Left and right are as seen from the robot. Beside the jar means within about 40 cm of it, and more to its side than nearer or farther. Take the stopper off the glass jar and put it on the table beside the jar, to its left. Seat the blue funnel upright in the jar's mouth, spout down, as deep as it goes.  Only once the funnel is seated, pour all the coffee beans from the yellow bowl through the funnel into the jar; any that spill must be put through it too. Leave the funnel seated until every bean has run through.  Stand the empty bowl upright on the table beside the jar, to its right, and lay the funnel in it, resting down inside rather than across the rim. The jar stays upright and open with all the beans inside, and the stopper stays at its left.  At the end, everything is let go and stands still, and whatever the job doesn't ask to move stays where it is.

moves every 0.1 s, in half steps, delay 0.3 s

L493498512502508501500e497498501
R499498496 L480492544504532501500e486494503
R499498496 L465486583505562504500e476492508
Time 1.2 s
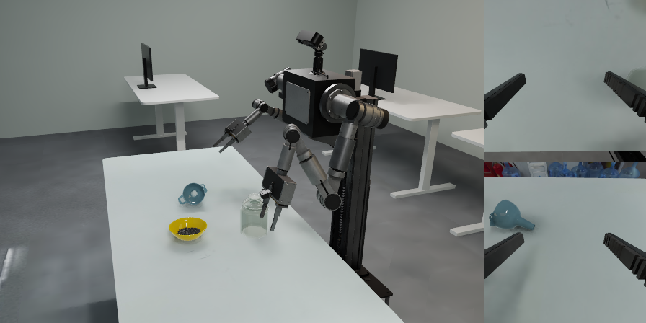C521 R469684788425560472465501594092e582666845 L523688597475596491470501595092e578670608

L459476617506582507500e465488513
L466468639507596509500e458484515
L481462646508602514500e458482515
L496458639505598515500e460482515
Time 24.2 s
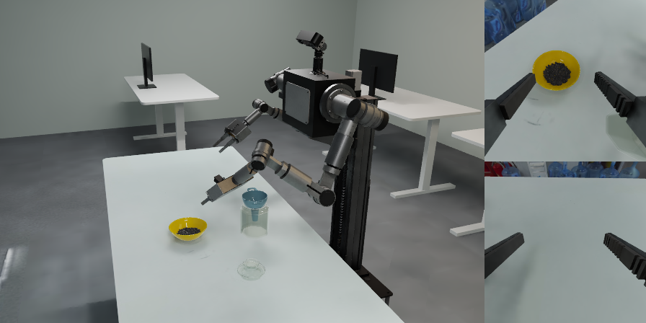C521 R469684788425560472465501594092e582666845 L465686628440563549550481585069e571666610

L489590513529462474500e486500563
L496552516516480485500e493498538
L499520508506494496500e497498514
hold
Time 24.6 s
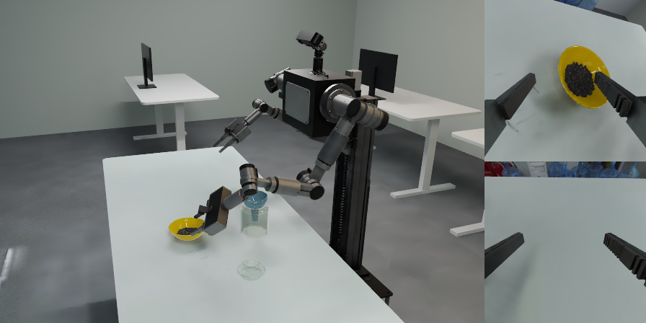C521 R469684788425560472465501594092e582666845 L456709625436565541503449586069e567668627

hold
hold
hold
L495504502500500500493
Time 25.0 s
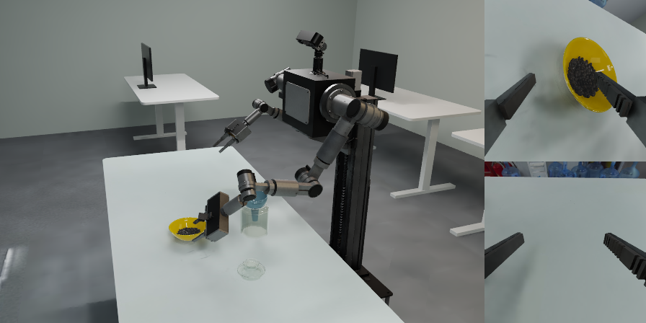C521 R469684788425560472465501594092e582666845 L456712626436565540499447585069e566668631

L490508505500500500493
L486512508500500500489
L484514509500500500492
L483514511500500500489
L482514508500500500491
L484514509500500500489
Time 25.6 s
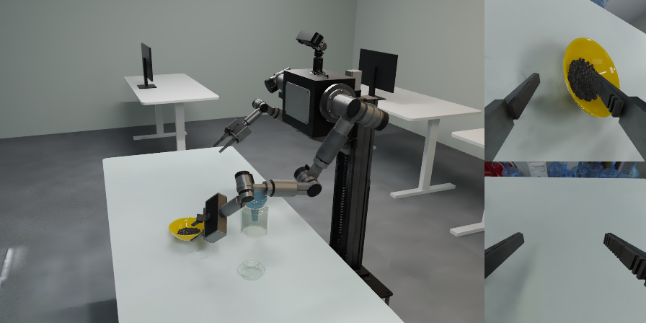C521 R469684788425560472465501594093e582666845 L453715627436565540499447585055e564667631

L484514509500500500492
L484514509500500500489
L484512509500500500491
L492506505
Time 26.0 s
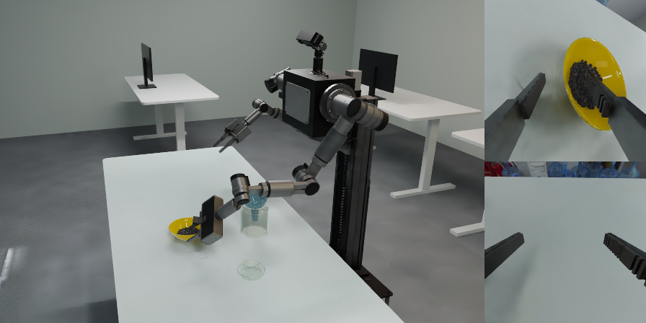C521 R469684788425560472465501594093e582666845 L450718629436565540499447585043e563665630

L492506505499500502487
L488512509500500500488
L492510505500500500494
L492506504
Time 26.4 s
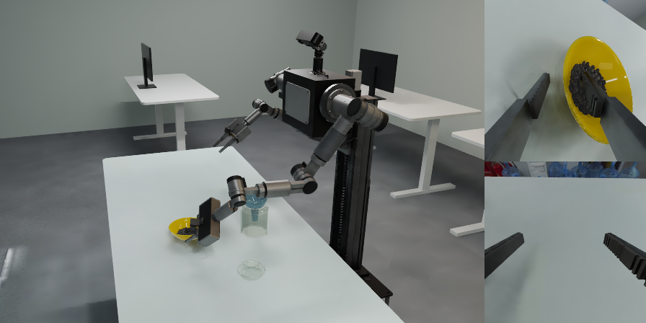C521 R469684788425560472465501594093e582666845 L447720630435565540499447585029e561664630

L492508505
L494504504500500500475
L497500501500500500476
L500500500500500500486
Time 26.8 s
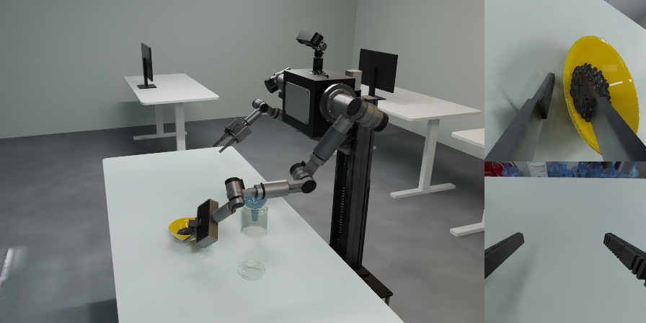C521 R469684788425560472465501594093e582666845 L446722632435565540499447585024e560663630

L500500500500500500495
hold
hold
L500490500
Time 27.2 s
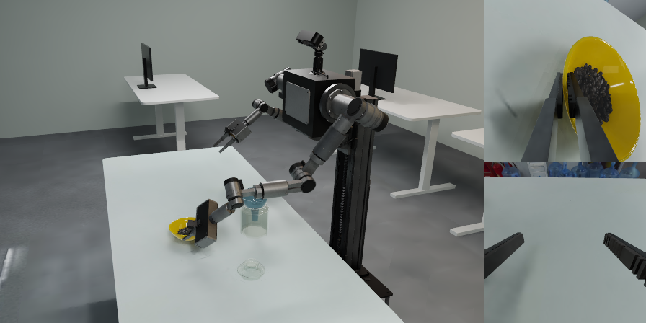C521 R469684788425560472465501594093e582666845 L445722632435565540499447585005e559663630

L500482500
L500476500
L500474500
L500486500
L502488501
L502482501
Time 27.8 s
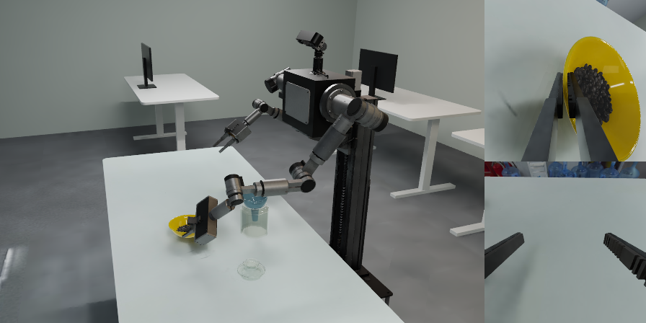C521 R469684788425560472465501594093e582666845 L445717632435565540499447585004e559663631

L500490500
hold
hold
hold
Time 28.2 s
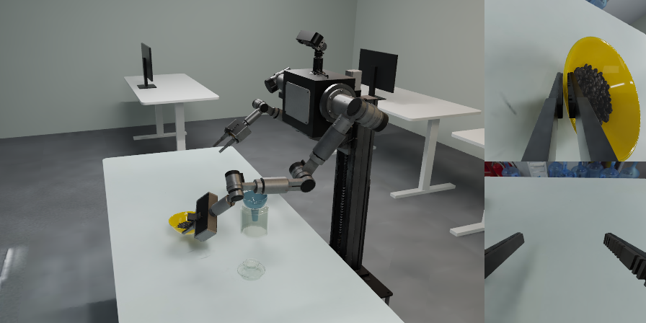C521 R469684788425560472465501594093e582666845 L445715632435565540499447585004e559663631

L501488504499506502496e498498495
L508456514497520508496e497496484
L520418527494538515496e495494473
L539390538491554524496e495490462
L559374547486564531496e497490456
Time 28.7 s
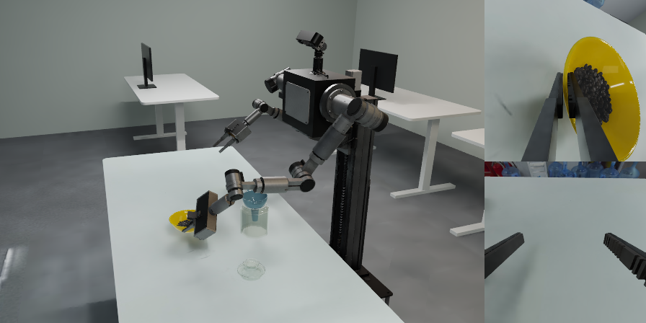C521 R469684788425560472465501594093e582666845 L447708635438563547511448585004e559662628

L581374551483572534496e496486454
L598386547483574534496e493482455
L601406537482568532496e495484460
L587434523484554526496e498488470
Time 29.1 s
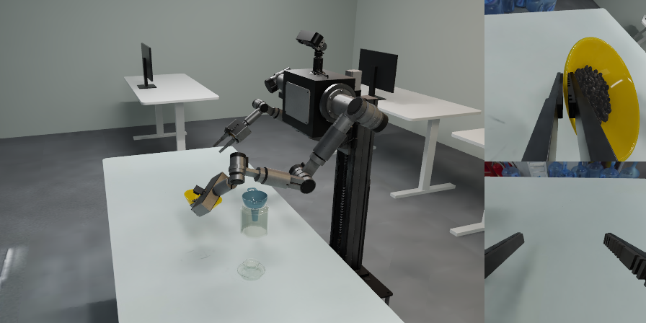C521 R469684788425560472465501594093e582666845 L459684645451556566557463574004e558660622

L555464512492532516496e501492481
L520488503498512506496e501498492
hold
hold
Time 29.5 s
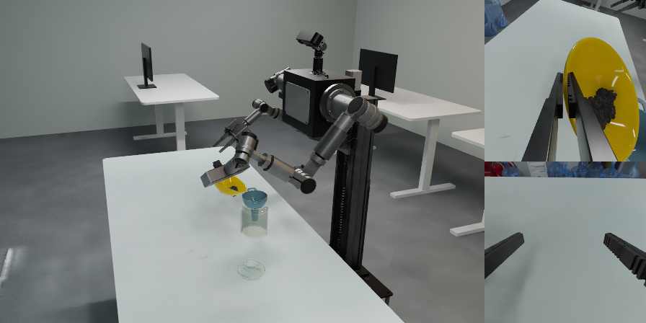C521 R469684788425560472465501594093e582666845 L477669650469556577587484547004e557657615

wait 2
L504494501499500508496
L508490501501500515496
L511488500501500520496
L511486500501500522496
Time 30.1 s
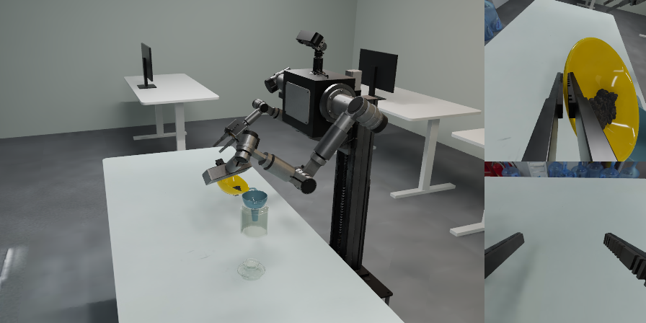C521 R469684788425560472465501594093e582666845 L478668650467555577588488546004e559659615

L513486500501500522496
L515486501502500524496
L517488500502500524496
L517488500501500522496
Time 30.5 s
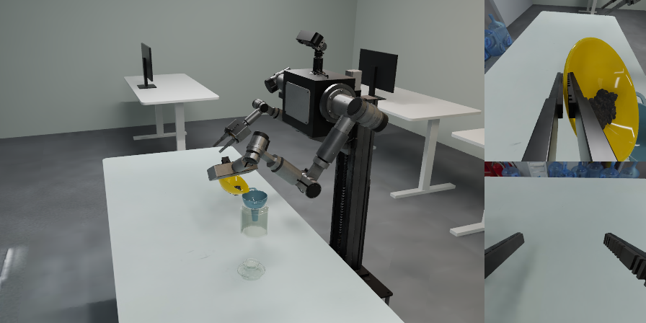C521 R469684788425560472465501594093e582666845 L480664650459548577589503546004e564664617

L517488500501500522496
L517488500501500522496
L517488500501500520496
L517488500501500520496
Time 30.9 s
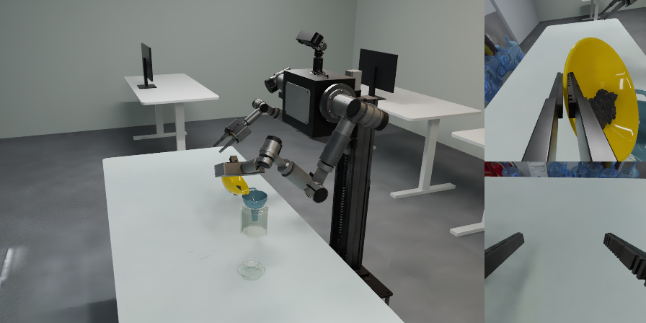C521 R469684788425560472465501594093e582666845 L483662650452541577587517546004e570669619

L517488500501500520496
L517488500502500518496
L515490499501498515496
L513490498502498513496
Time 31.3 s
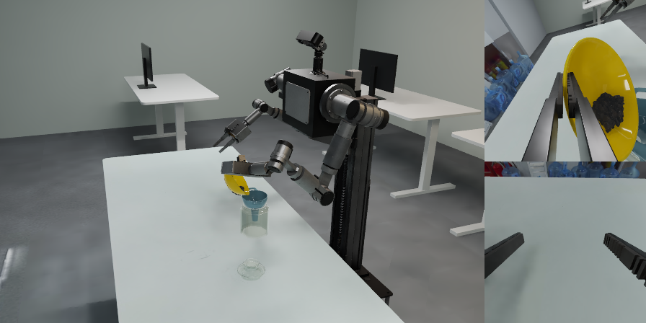C521 R469684788425560472465501594093e582666845 L488659650446531578583532545004e577673622

L513492498502500513496
L513492500500500513496
L513494500500500511496
L511494500502500511496
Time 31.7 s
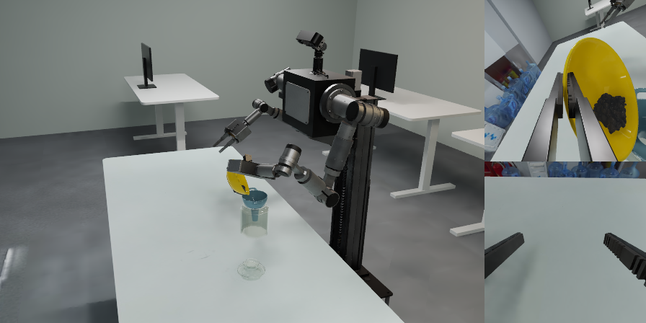C521 R469684788425560472465501594093e582666845 L491656650442525578579540546004e581675625

L511494500500500511496
L509496499499500508496
L506496500502500507496
L506496500502500507496
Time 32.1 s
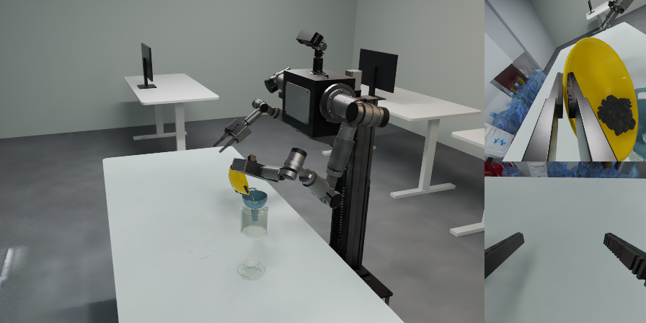C521 R469684788425560472465501594093e582666845 L493655650440520578576546546004e584677626

L507496498500500506496
L507498498500500506496
L506498500
L504498499501500503496
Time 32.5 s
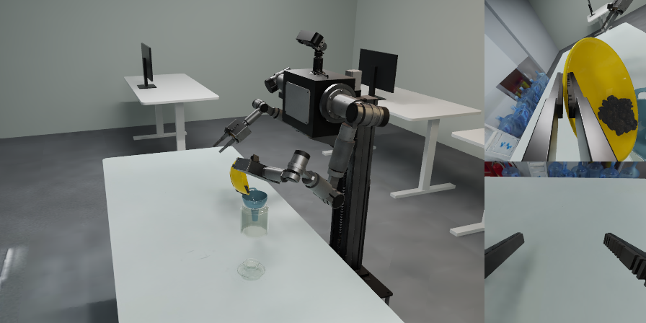C521 R469684788425560472465501594093e582666845 L495654649440516578573550546004e586678627

L504498499501500504496
L504498501
L504498499501500504496
L504498499
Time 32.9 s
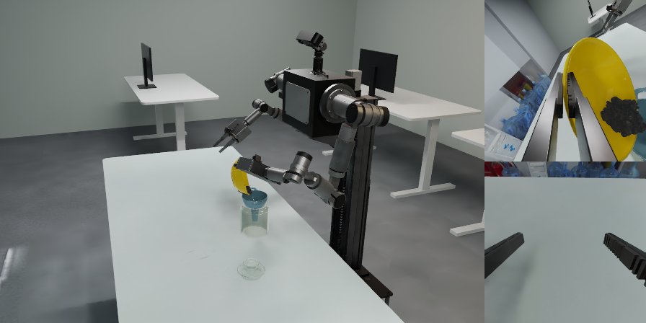C521 R469684788425560472465501594093e582666845 L496654649439515578572552546004e588678628

L503498499501500504496
L503498499
L504498499501500504496
L504498499
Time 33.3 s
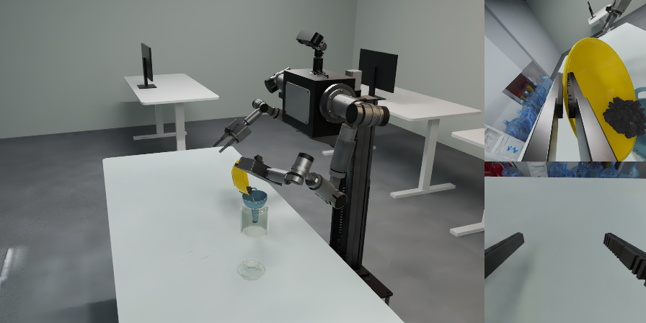C521 R469684788425560472465501594093e582666845 L497653649439512578570555546004e589678629

L504500499501498504496
L504498499
L504498501501500504496
L504498499
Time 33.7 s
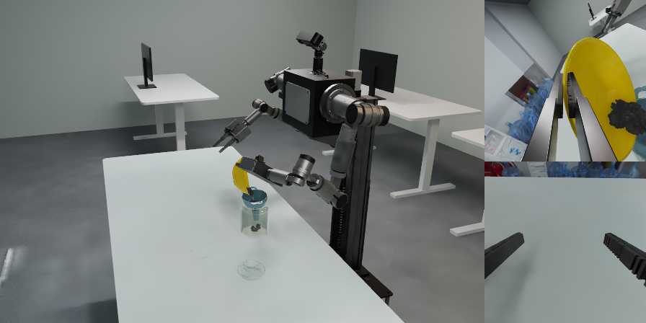C521 R469684788425560472465501594093e582666845 L498653649438510578568557546004e590679630

L504500499501500504496
L504500499
L504498499501500504496
L504498499
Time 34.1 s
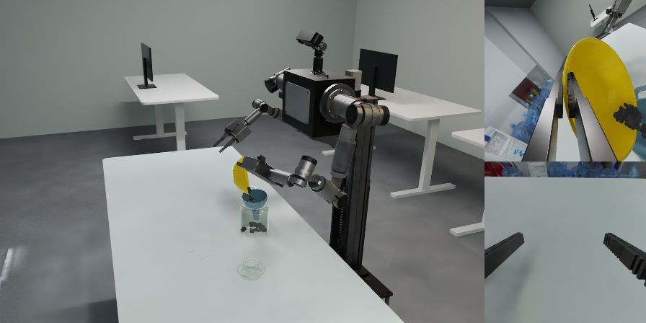C521 R469684788425560472465501594093e582666845 L499653649438508578566559546004e591679631

L504500499501500503496
L504500499501500504496
L504498499
L504498499499500504496
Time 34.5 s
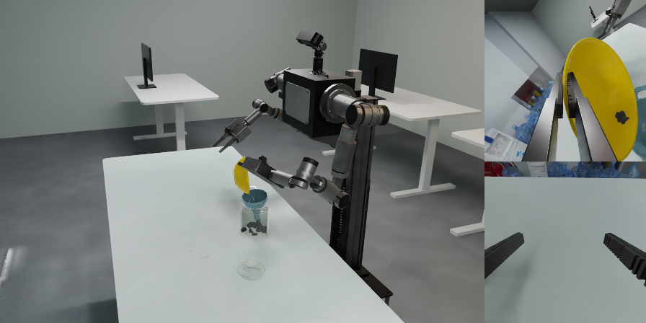C521 R469684788425560472465501594093e582666845 L500652649438506578565561547004e592679631

L504498499500500506496
L504498499
L508500501500500506496
L511500500500500511496
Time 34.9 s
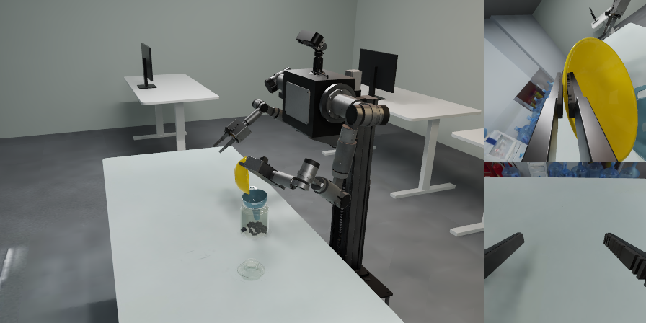C521 R469684788425560472465501594093e582666845 L501652649438504578562563546004e593680632

L511498500501500509496
L511498500501500509496
L509498499501500509496
L509496499501500509496
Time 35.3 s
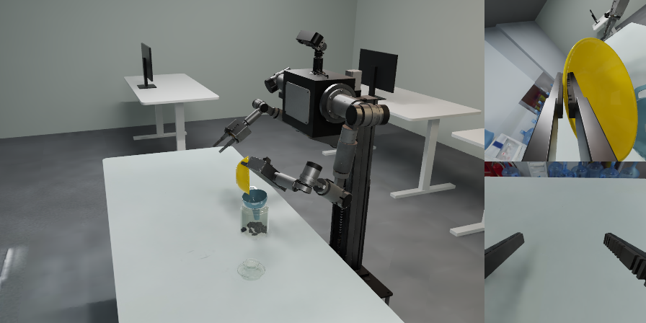C521 R469684788425560472465501594093e582666845 L503652649438501578559566546004e595680633

L500490500500500506496
L489488500
L483484500
L481480499
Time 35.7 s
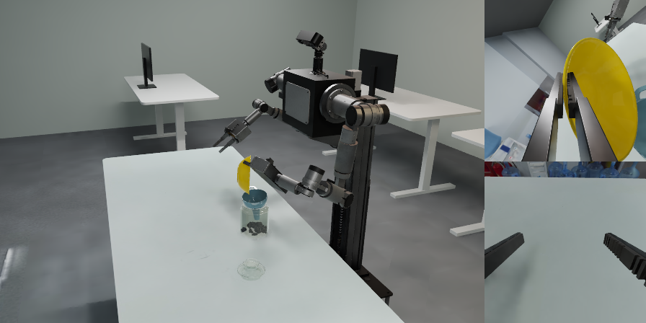C521 R469684788425560472465501594093e582666845 L504650649438497578554570546004e596680634

L483482500
L485486501
L492492499
hold
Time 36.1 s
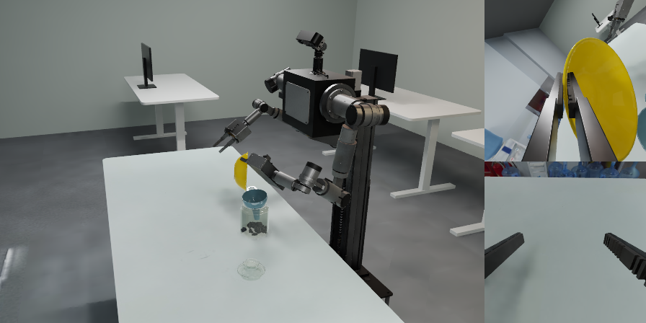C521 R469684788425560472465501594093e582666845 L501647649438496578554570546004e593680633

hold
hold
L495502502503500499496e499500502
L485506507507502492496e491498501
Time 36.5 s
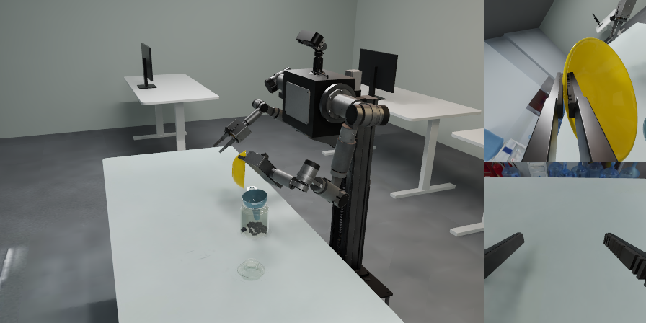C521 R469684788425560472465501594093e582666845 L500646649438496578554570546004e591679633

L469512514513506483496e478494496
L452518525517510476496e469490493
L442524536521512467496e460486492
L436532547521514461496e452484491
L431542560520516456496e447478489
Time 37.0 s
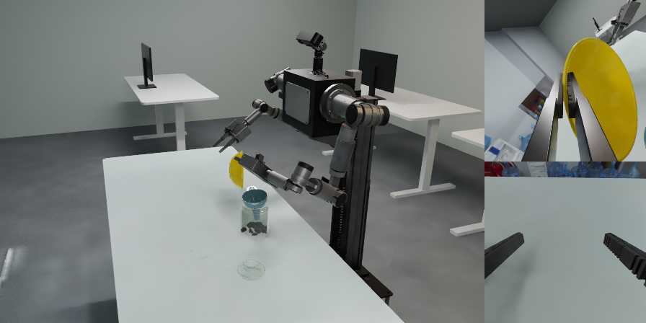C521 R469684788425560472465501594093e582666845 L493649653441496580564558550004e587678632

L431552573517518449496e443474488
L436562581512518443496e439470486
L446572584507516441496e440466489
L456582584499514440496e440462491
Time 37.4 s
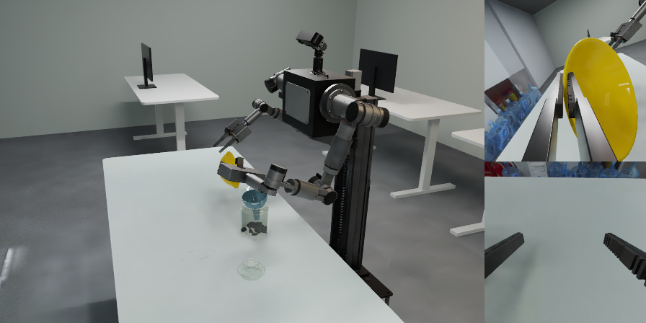C521 R469684788425560472465501594093e582666845 L479659666451503587585523547004e576674630

L467592578492512440496e440458491
L478598565485508441496e443456492
L489600547480504444496e447456493
L498600529478502449496e451456495
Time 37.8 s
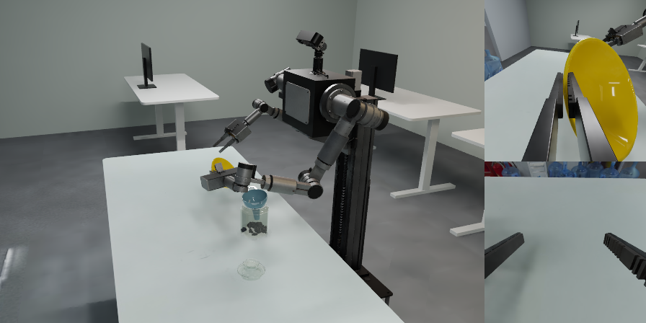C521 R469684788425560472465501594093e582666845 L468680686468525591589475538004e562664628

L504596512474498454496e456458497
L506586496474494461496e465462498
L507574486476494468496e471466498
L507558481479494475496e475470499
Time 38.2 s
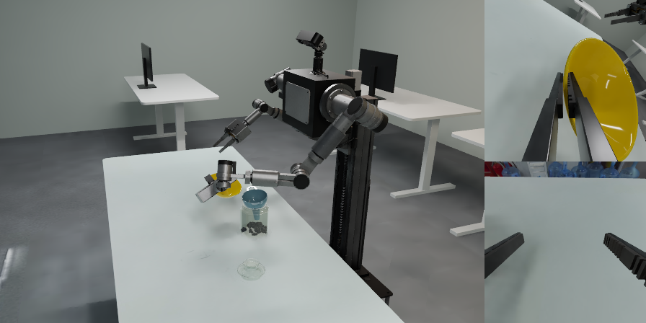C521 R469684788425560472465501594093e582666845 L469700691482548586576451543004e553657627

L505542481485496484496e484478498
L503522486490498492496e489486500
L499506496e498496499
hold
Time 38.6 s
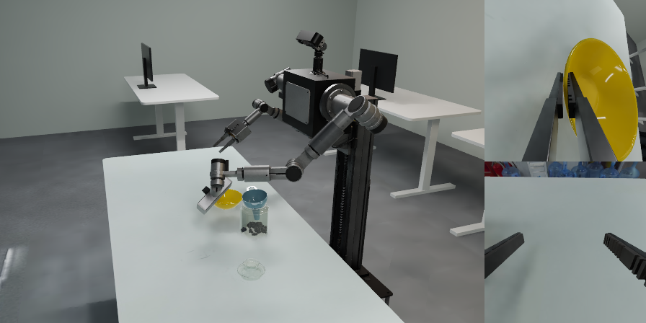C521 R469684788425560472465501594093e582666845 L470714688489563577564445554004e548651626

hold
hold
hold
L500508500
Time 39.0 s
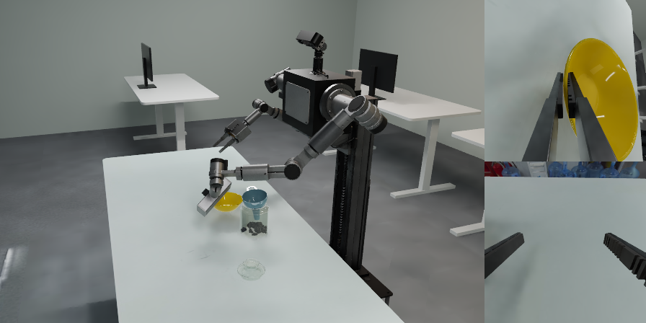C521 R469684788425560472465501594093e582666845 L470714687490565575563446555004e547649626

L500514500
L500518500501500498496
L497520501
L497516501
L498514499
L498512499
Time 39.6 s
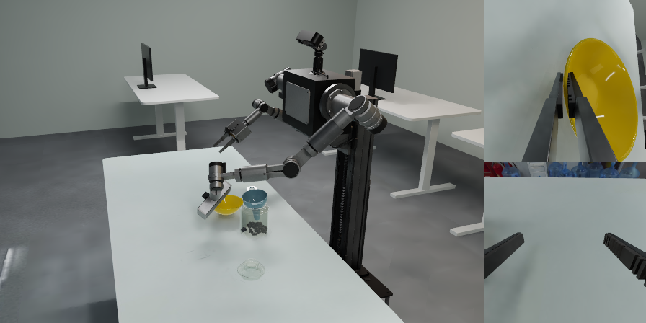C521 R469684788425560472465501594093e582666845 L470719687490565575562445556004e545647627

L497506501
L499502502498500499518
L500500500498500499518
L500500500500500500511e495490502
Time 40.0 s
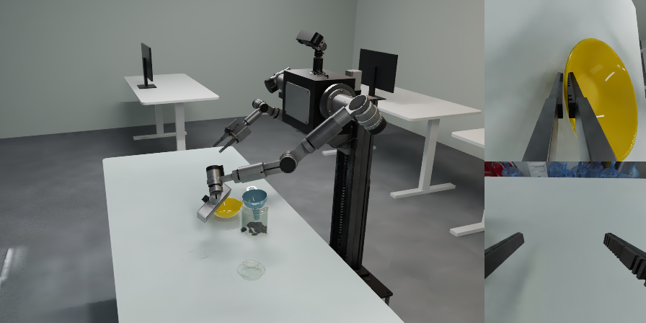C521 R469684788425560472465501594093e582666845 L470721687490565575562445556007e543644628

Le493490502
Le493490502
Le495490502
L502494494500500500505e501502496
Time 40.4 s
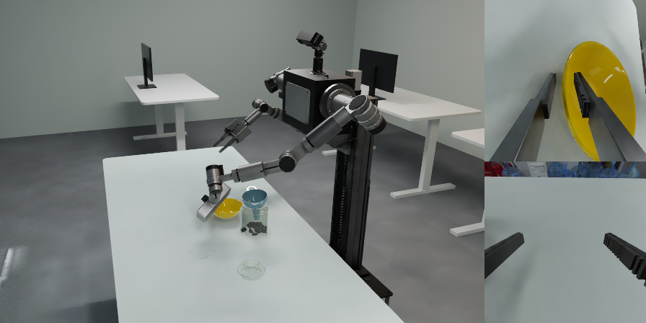C521 R469684788425560472465501594093e582666845 L470721687490565575562445556021e543644628

L502490488500500500505e508512490
L502488484500500500506e507508488
L502486482500500500505
L503484480501500498505
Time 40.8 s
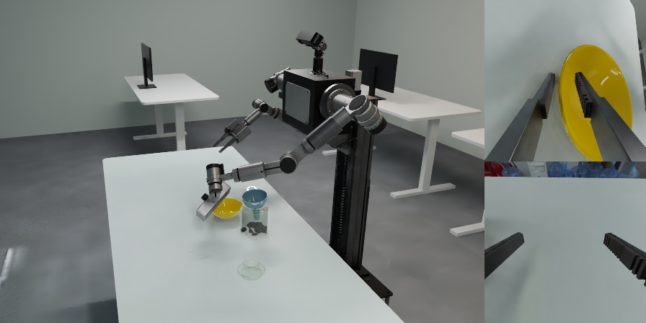C521 R469684788425560472465501594093e582666845 L470719686490565575562445556027e544645627

L503484480
L503484480500500500523
L503484480500500500523
L504488482500500500527
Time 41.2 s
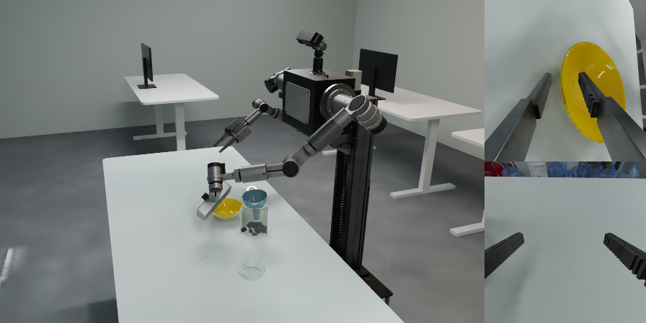C521 R469684788425560472465501594093e582666845 L470716682491565575562445556032e545647624

L503488486500500500515
L501494492500500500506
hold
hold
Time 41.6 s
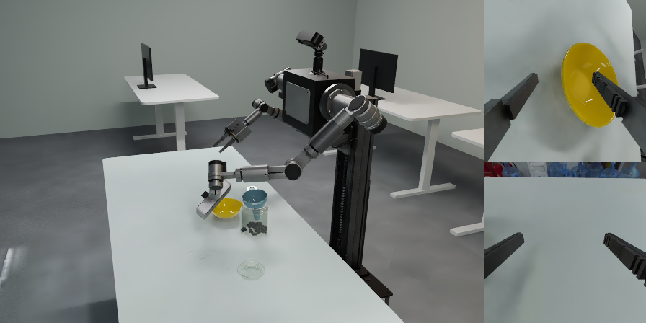C521 R469684788425560472465501594093e582666845 L471713679491565575562445556069e547648622

hold
L499496496499502502500e501500496
L495486483497504508500e503500486
L493472468494508515500e508502473
L495458456492514523500e509500463
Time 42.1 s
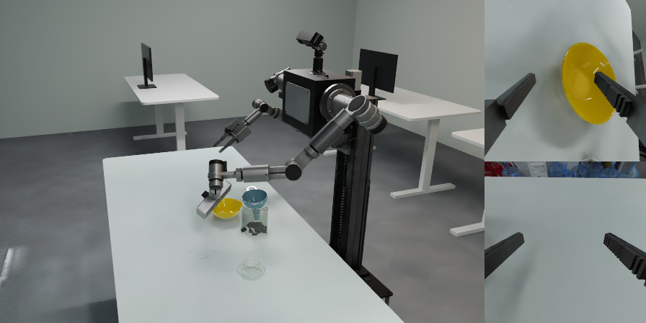C521 R469684788425560472465501594093e582666845 L471713678491565575563445555069e547648620

L500448449488520526500e513496454
L509442446487526529500e514492445
L524438447484530532500e521492437
L540440449482534532500e527492433
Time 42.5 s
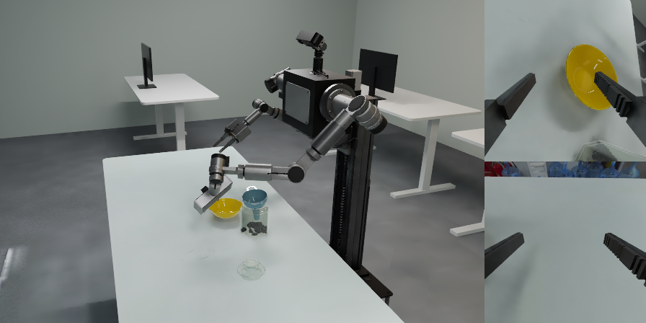C521 R469684788425560472465501594093e582666845 L470704669488568572576459551069e550648613

L558444453480540531500e527486433
L575450459479544528500e530484434
L588458464478546524500e532480435
L599466468477548521500e533478438
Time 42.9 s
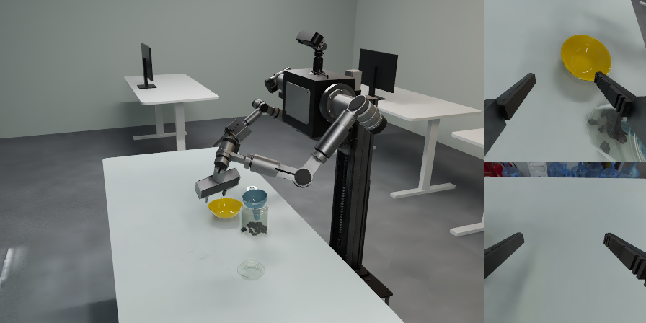C521 R469684788425560472465501594093e582666845 L480689658490575565596490527069e555646598

L607476471479548518500e537478441
L608484472480546514500e537478445
L604490472483542511500e534478453
L594494475485536507500e532480460
